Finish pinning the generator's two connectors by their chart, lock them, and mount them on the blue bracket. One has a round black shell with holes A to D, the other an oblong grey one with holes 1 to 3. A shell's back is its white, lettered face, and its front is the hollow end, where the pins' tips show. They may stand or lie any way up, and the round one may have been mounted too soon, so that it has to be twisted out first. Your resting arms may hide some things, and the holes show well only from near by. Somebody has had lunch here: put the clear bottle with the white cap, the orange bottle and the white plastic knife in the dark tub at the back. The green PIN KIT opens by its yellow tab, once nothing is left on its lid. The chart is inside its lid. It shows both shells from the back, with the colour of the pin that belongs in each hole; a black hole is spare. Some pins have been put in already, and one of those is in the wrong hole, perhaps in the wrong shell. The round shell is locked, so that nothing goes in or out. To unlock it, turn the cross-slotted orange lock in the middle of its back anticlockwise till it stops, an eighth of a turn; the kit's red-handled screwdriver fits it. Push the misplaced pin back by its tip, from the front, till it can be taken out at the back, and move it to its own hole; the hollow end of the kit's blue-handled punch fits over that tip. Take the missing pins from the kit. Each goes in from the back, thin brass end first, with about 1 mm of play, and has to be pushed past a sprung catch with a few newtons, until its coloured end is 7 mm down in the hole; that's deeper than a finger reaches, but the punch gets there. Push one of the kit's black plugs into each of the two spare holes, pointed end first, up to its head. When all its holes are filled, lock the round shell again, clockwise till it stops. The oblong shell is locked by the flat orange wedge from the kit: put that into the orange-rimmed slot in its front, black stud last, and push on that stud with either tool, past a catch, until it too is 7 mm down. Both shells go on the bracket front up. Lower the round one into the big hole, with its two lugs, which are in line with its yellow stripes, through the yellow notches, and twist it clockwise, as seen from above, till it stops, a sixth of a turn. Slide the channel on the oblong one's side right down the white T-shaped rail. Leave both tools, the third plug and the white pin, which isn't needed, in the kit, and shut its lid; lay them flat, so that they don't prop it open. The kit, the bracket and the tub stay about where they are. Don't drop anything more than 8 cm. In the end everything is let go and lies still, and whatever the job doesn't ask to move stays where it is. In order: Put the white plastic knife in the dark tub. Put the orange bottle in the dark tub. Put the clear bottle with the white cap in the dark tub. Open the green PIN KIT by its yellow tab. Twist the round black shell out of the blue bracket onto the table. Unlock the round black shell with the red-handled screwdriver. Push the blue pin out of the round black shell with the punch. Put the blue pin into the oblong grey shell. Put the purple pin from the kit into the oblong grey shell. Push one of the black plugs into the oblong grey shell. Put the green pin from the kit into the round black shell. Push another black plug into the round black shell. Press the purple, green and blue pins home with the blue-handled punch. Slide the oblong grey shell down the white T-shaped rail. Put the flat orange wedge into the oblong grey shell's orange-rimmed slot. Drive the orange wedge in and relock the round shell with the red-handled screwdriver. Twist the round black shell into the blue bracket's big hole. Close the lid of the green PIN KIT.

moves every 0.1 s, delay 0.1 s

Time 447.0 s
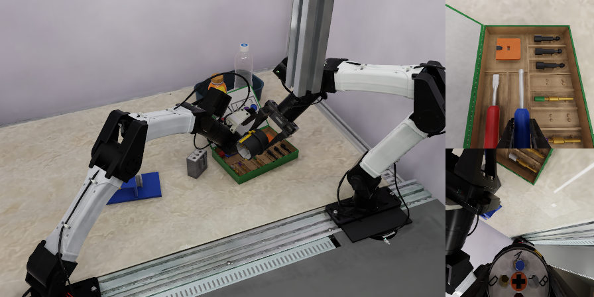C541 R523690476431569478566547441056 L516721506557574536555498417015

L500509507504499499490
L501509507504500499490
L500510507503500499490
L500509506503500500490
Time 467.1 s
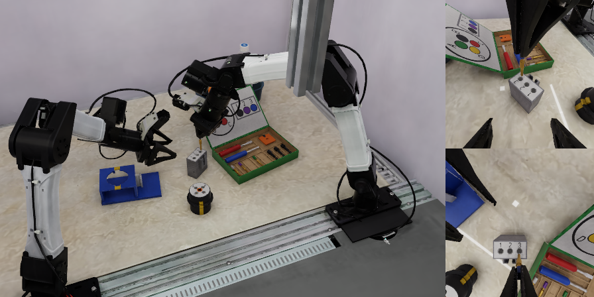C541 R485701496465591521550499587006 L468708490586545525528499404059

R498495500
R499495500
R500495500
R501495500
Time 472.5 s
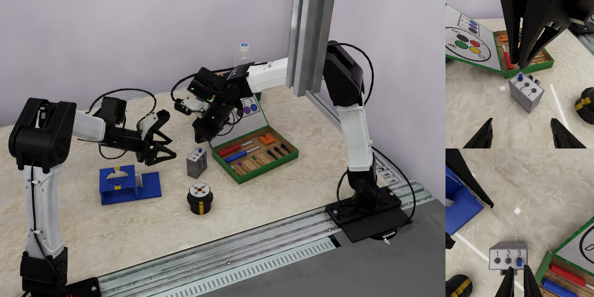C541 R484706497457587523549501587013 L468708490586545525528499404059

R509486505496506498500
R518492505492509494500
R527498504488512490500
R533506502486514486500
R537509500484515484500
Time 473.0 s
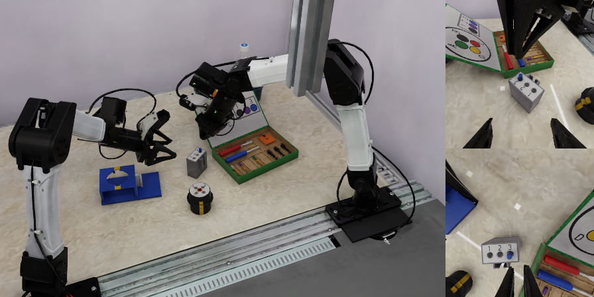C541 R489705499463591521556504583013 L468708490586545525528499404059

R539512497483516482500
R541514494483516481500
R542513492483516480500
R542509491483516480500
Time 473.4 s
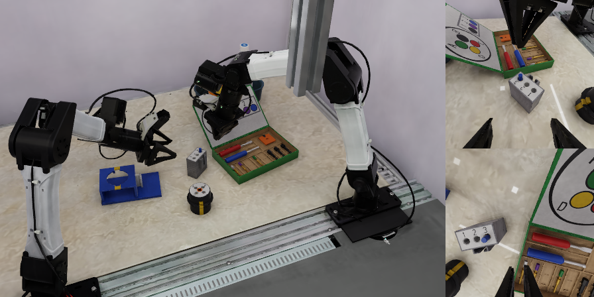C541 R499708501479597513569506573013 L468708490586545525528499404059

R540505490484516481500
R530503491487512485500
R527506490489510486500
R522509490490509488500
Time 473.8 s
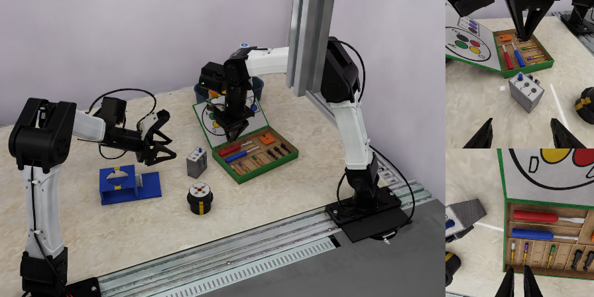C541 R508710500493600503579504562013 L468708490586545525528499404059

R518508492492507490500
R513510494494505492500
R510511495496503494500
R508513494496502494500
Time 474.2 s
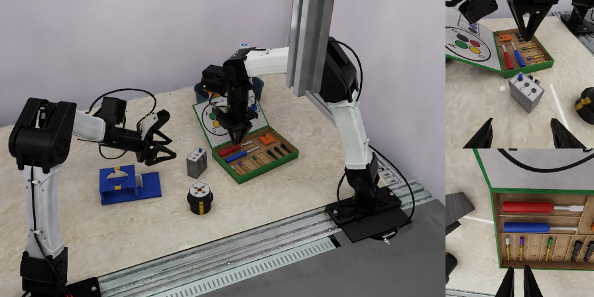C541 R511711500498600498582502557013 L468708490586545525528499404059

R509515494496501494500
R508516494497501495500
R507516495497501495500
R506515496497501496500
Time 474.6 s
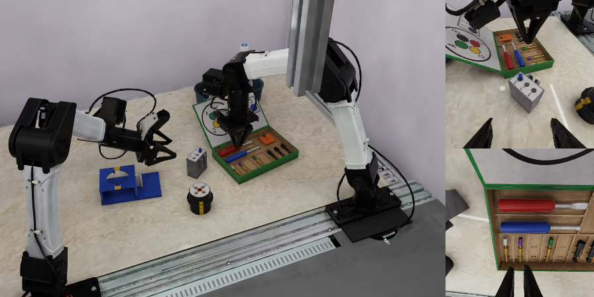C541 R513714499500600497583502556013 L468708490586545525528499404059

R504512497498501496500
R505510497498501496500
R505508496498501496500
R506507496498500496500
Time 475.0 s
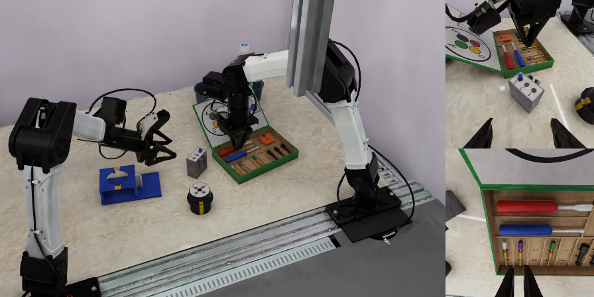C541 R512716499500600497583502556013 L468708490586545525528499404059

R506507496497500496500
R507506496497500496500
R506505496498500496500
R506504496498500496500
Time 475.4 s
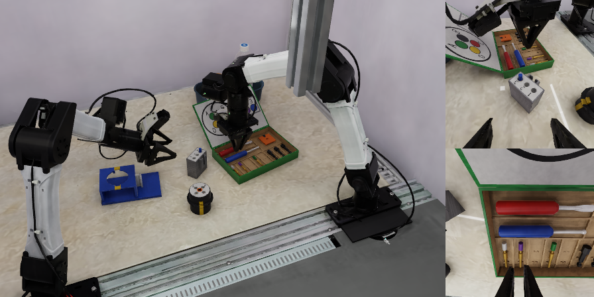C541 R512717499501600496583502556013 L468708490586545525528499404059

R504501497
R504500498
R502499498
hold
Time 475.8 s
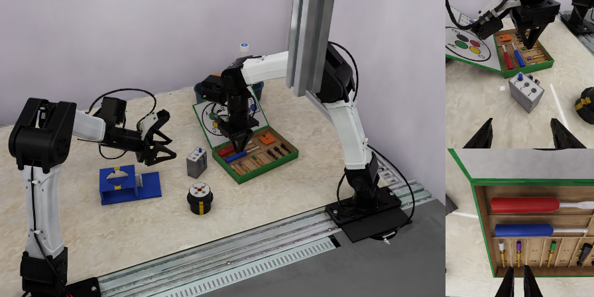C541 R514718498503600495583500555013 L468708490586545525528499404059

hold
R499498501
R498499501
R498499501
R498499501
R498499501
R498499501
R498499501
R498504501
R498509501
R498516500500500502500
R500521499
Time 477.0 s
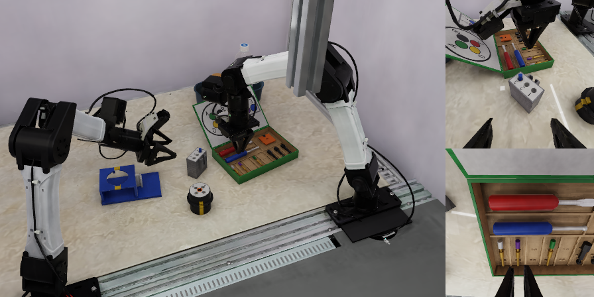C541 R514718498504600495583500555013 L468708490586545525528499404059

R501524498
R499521498
R498515499
R499513499
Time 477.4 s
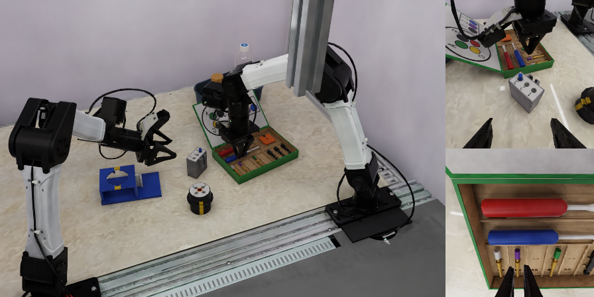C541 R514723498504600495583500555013 L468708490586545525528499404059

R500513498
R501515498
R501516498
R501515498
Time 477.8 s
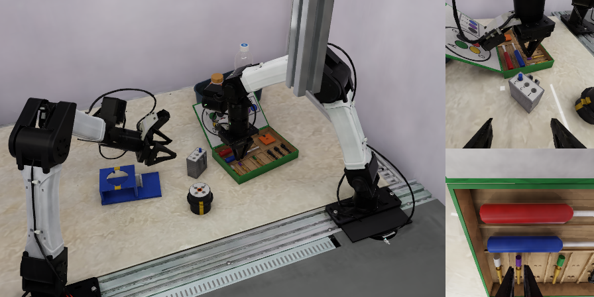C541 R514725498503600495583500555013 L468708490586545525528499404059

R501513498
R502510498
R502507498
R502507497
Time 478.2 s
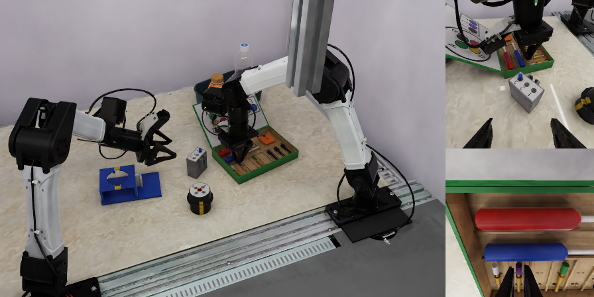C541 R513727498503600495583500555013 L468708490586545525528499404060

R502506497
R502506497
R502505498
R501503498500500500488
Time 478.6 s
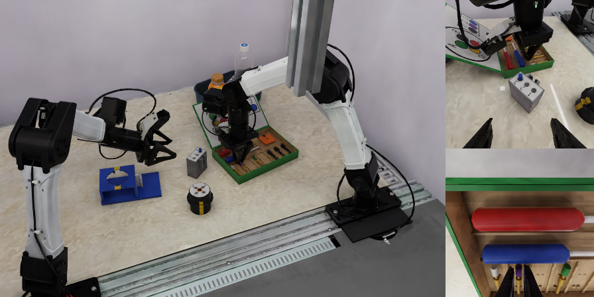C541 R514728498503600495583501555013 L468708490586545525528499404059

R501502499500500500488
R500501500500500500494
R501500500500500500495
R501501500500500500495
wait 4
R501487500
R501474500
R501462500
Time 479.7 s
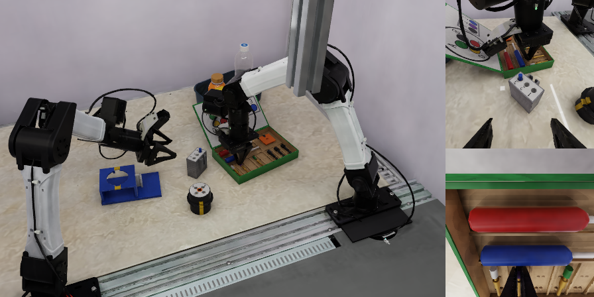C541 R514729498503600494583501555006 L468708490586545525528499404059

R498450500502500501495
R493447501507500506495
R491448501511500509495
R488454499517499513495
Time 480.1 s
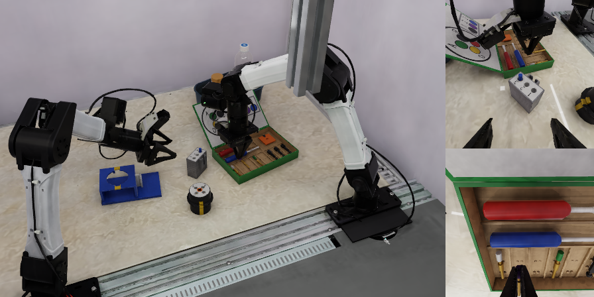C541 R513722498502600495584501554006 L468708490586545525528499404059

R483460498522499515495
R482468499525499516495
R477471504527500517495
R474470509528501519495
